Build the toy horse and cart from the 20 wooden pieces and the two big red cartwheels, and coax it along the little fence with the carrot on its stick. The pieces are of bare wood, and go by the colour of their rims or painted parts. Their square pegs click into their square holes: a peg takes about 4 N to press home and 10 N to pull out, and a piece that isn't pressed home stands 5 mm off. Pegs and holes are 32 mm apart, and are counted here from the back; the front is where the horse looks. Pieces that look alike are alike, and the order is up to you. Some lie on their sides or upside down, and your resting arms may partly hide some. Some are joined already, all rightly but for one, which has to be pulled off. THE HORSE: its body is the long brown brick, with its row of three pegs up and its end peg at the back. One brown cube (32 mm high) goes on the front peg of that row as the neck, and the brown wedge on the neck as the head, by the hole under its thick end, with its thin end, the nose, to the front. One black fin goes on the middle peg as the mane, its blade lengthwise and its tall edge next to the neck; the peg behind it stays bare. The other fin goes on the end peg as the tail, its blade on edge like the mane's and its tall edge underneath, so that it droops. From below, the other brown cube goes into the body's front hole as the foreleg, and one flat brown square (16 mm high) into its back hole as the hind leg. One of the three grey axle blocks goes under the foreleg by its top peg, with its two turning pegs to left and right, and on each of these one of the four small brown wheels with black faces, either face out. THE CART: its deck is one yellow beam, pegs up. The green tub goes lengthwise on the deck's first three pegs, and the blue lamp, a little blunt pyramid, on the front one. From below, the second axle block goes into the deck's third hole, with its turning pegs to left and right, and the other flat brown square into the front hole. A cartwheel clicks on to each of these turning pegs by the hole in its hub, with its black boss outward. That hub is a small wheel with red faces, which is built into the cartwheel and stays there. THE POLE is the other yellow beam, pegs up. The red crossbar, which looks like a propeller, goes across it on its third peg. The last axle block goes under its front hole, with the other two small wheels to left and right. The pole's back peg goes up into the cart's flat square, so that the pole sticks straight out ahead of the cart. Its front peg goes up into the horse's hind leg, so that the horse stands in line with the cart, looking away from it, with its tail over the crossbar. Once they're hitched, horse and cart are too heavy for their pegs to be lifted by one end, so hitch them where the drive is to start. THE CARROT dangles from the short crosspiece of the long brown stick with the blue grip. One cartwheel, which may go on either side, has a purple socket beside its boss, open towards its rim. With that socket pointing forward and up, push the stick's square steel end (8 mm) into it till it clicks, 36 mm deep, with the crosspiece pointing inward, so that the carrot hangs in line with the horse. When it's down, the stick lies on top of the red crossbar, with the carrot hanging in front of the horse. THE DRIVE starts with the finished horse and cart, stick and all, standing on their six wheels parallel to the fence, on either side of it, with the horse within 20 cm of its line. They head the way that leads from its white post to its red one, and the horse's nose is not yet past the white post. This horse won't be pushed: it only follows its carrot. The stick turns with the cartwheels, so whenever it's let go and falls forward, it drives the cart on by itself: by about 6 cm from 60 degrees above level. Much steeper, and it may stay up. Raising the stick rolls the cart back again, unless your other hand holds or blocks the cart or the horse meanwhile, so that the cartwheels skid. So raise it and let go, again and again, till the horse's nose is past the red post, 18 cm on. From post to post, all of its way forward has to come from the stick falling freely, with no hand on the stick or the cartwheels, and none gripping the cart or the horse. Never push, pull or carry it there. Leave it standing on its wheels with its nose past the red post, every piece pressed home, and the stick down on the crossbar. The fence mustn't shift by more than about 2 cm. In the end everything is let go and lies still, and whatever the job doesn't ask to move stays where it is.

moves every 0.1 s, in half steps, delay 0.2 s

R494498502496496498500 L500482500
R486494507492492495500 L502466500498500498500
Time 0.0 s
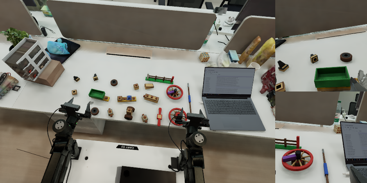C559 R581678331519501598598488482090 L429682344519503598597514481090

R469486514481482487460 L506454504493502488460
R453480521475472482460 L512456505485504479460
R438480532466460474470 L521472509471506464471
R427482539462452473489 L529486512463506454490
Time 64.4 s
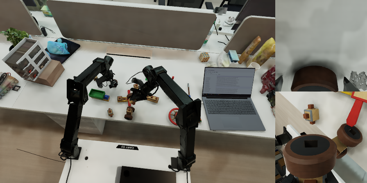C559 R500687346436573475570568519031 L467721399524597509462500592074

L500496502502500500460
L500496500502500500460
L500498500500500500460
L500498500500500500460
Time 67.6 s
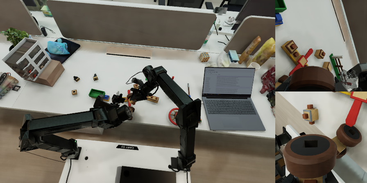C559 R500687346438574476572567518031 L486674340503545589545420539051

R506498498501516460490 L582514462534504494490
R510498499501520458490 L562526466526502494490
R510498499502516468490 L531536484516498497490
R508500497500512478490 L514540495510498497490
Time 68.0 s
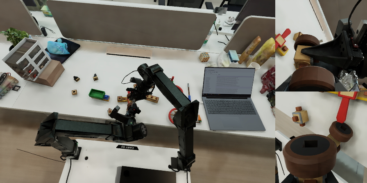C559 R500686346456588482588546513031 L504680331510525596543412518051

R508502499499508488490 L501524510506498500490
R504502500500504494490 L499506514
L497498518
L495498518
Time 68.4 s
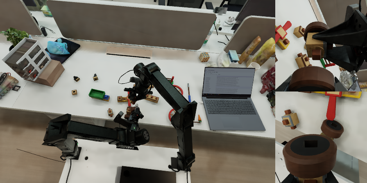C559 R501686346462591484591540511031 L505684332511522597543411516051

L495498514502498500490
L497498512
L499498508
L498498504
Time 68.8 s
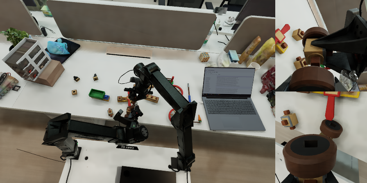C559 R501686346462591484591539510031 L504684335510522597542411516051

hold
hold
hold
hold
L499498508498498506490
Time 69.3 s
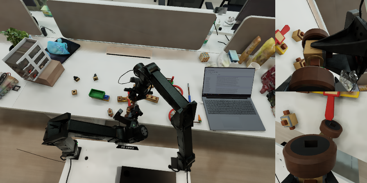C559 R501686346462591484591539510031 L504684335510521597542411515051

L499498516497498512490
L499500514497498510490
L501506510498500506490
L500506506
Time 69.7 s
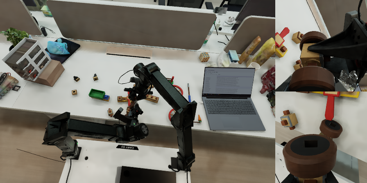C559 R501686346462591484591539510031 L503683337507523597546413517051

L500504504
hold
L502502502
hold
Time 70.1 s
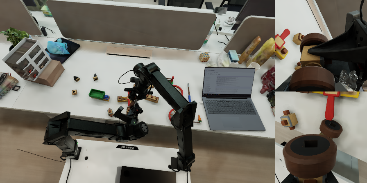C559 R501686346462591484591539510031 L503684338508523597547413517051

hold
hold
L500502502
L500500504
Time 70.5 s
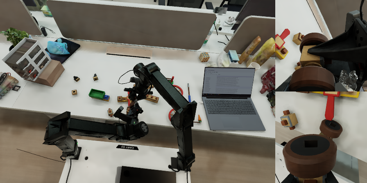C559 R501686346462591484591539510031 L503684338508523597547413517051

L498500504
L498502504
L498502504
L498500506
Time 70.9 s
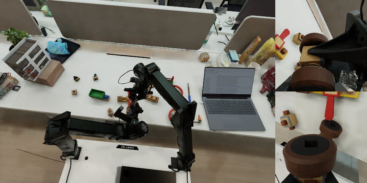C559 R501686346463591484591539510031 L503684339508523597547413517051

L499498508
L499498508
L499500508
R501500492496500500490 L497500512
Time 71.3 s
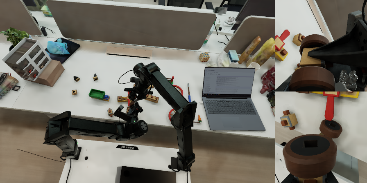C559 R501686346463591484592539510031 L503684340508523597547414517051

R503500484492500499490 L495498514502498500490
R504500472488498499490 L493498515
R505498460482498497490 L489496513502494500490
R505498460482498497490 L489496511502494500490
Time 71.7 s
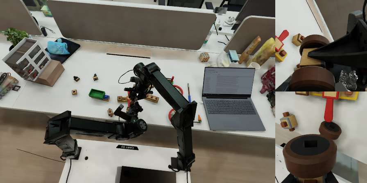C559 R501686347463592485592539510031 L503685341508523597548414516051

R503496464484498499490 L489494511502494500490
R502498468486498499490 L489494511502494500490
R502498468486498499490 L489496511502494500490
R502498468486498499490 L489496511502494500490
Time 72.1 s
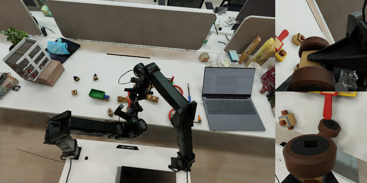C559 R502686346463592484592538509031 L503685341509523597547414516051

R502498468486498499490 L489494509502494500490
R502498468486498499490 L489494509502494500490
R502498468486498499490 L489496509502494500490
R502498468486496499490 L489496509502494500490
R502498468486496499490 L489496511502494500490
R497498486494498500490 L494496502502496500490
R494498504504498504490 L500496494500500498490
R494498504 L500496496500500498514
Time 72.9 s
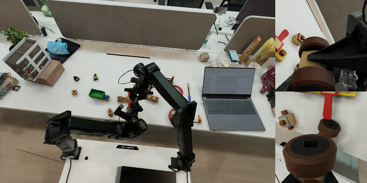C559 R502686346464592484592538509031 L503685341509523597547413517051

R494496504 L500496496500500500512
R496496504 L502494498502500498510
R497496510 L502494496
R499496510506500502490 L502494496
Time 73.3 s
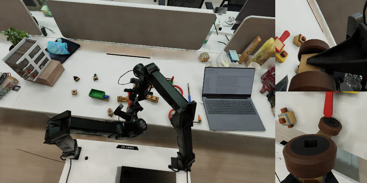C559 R501687344464591482592538509031 L503685341508523597547414517062

R499496510 L500496496
R499496510 L501494482
R501496508 L500492468
R500498506 L490492469498496500500
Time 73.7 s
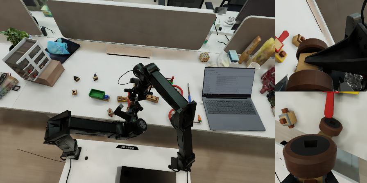C559 R501686345463591483592539509031 L503684340508523597547413517062

R502498504 L480494475498492500500
R506506504500506496490 L452504497498484500500
R508512503500510494490 L429510517496478500500
R520532503497524484490 L402506527496470498500
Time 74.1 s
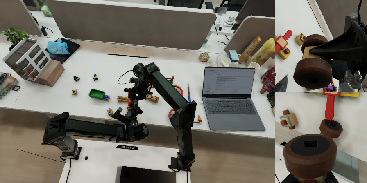C559 R501686346463592484592539510031 L500684335504524597547414520062

R528548504494536476490 L382504528498464500500
R540562503496550468490 L369496523500460502500
R548568501498558464490 L367490517502460502500
R554568500502562464490 L379480516504464502500
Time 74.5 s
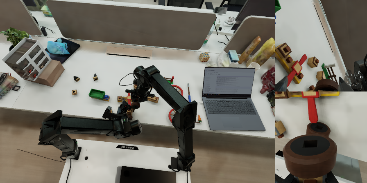C559 R508696346476596489596523486031 L476684341479527594540414533062

R556568500504564466490 L395476519506468502500
R552558498506558470490 L433490545506478502500
R546548497508550475490 L467502566504486504500
R532540500507534483490 L500506564504494502500
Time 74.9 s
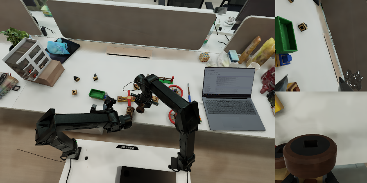C559 R518708344494600496588504453031 L459681348462524589532413538062

R520540503505522488490 L515508549
R510538501503512492490 L512506525
R506536500502506496490 L505504510
R504526500 L502504502
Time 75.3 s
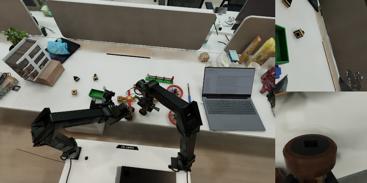C559 R521714344499600500582501442031 L460682356460522589531412536062

R504516500 L500504500
R504510500 L500504500
R506508498 L500504500
R506508498 L500504500
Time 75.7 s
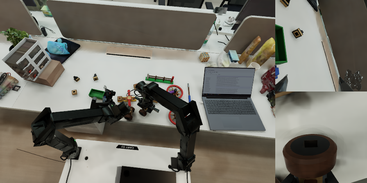C559 R521716345498600501582502442031 L460682356460522589532412536062

R506508498
R504506498
R504504498
R502502498
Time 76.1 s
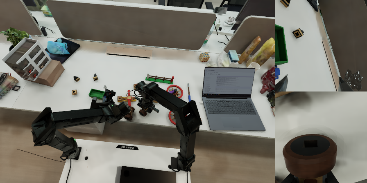C559 R521717345499600500581501442031 L460682356460522589533413537062

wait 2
R502502500500500498515
R502502500500500498515
R500502500500500498512
hold
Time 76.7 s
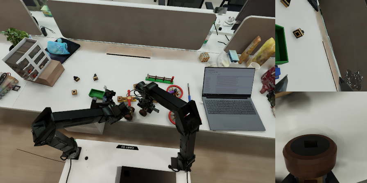C559 R522717345500600500581500441043 L460683356460523589533413537062

hold
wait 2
R500482500
R500464500
R506448500
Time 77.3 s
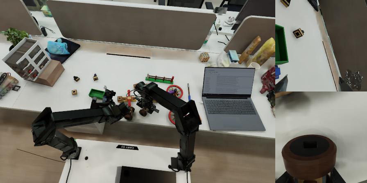C559 R521716345501600500581499441044 L460683356460523589533413537062

R512436499
R536440502502494502529
R556448502502492502529
R584446500504486502516
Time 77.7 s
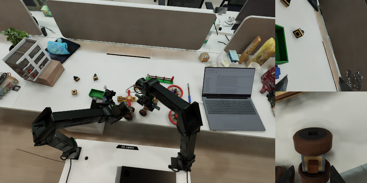C559 R524706345500600501581500442057 L460683356460523589533413537062

R602444493504482502500
R615456482502478500500
R619472476500474500500
R618498466498472498500
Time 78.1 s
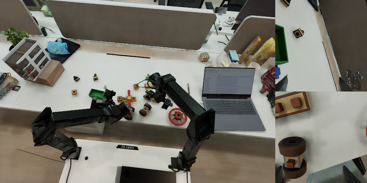C559 R546695344500600503586502449072 L460683356460523589533413537062

R614516460498470500500
R594534461498472500500
R576540467498474500500
R547532477498480502500
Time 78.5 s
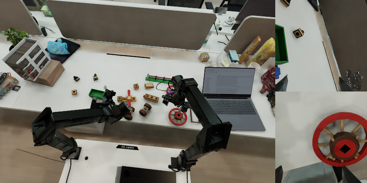C559 R566698337501600500591499460072 L460683356460523589533413537062

R527522486500486502500
R508510497502492502500
hold
hold
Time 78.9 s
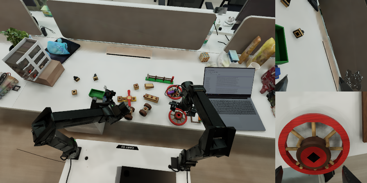C559 R573703333502600498595498467072 L460683356460523589533413537062

hold
hold
hold
hold
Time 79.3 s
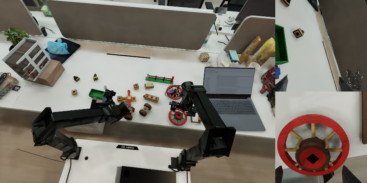C559 R573703333501600499595498468072 L460683356460523589533413537062

hold
hold
R500514498500502502500
R500526498
R498534500500504500500
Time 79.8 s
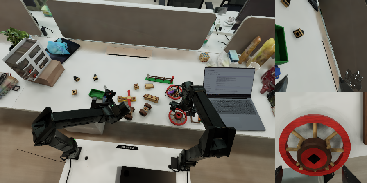C559 R573705333500600499595499468072 L460683356460523589533413537062

R498538504
R500536504
R500528504
R500518504
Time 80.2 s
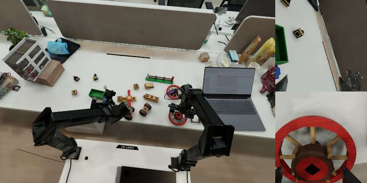C559 R572711333500600499595500467072 L460683356460523589533413537062

R500510502
R500504500
hold
R500502500500502500460
